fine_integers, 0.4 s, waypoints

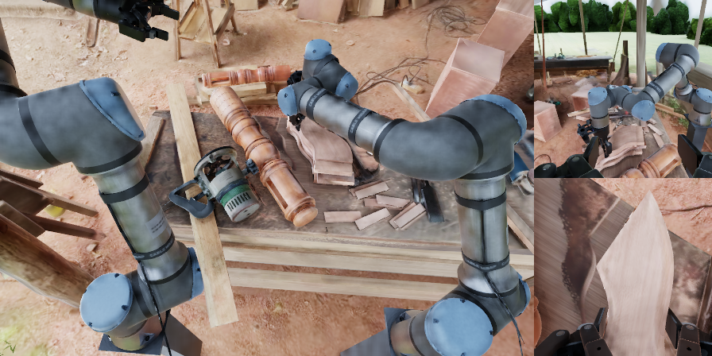R 675 -67 89, 0 0 -100, 52 -86 0, 66. L 569 296 509, -5 -96 -27, -100 6 0, 87. Camera -145 30 940, 56 3 -83, 7 -100 1
67549,-6705,8921,30248,8411,71,6560,56911,29634,50863,13621,-14428,10321,8733

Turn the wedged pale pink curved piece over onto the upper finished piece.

67560,-6707,8875,30245,8414,59,8122,56918,29638,50863,13621,-14430,10316,8760
